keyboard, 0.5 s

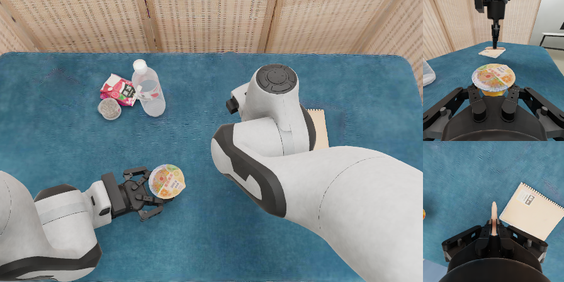R 112 768 296, 1 100 2, 88 -2 47, 9. L -122 797 190, 84 38 40, 44 -1 -90, 61. Camera 858, 0 93 37, 100 0 0

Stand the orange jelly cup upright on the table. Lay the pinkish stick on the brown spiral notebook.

R> d52 r2 w23 e7 x9 L> d17 s8 q3 l1 x40
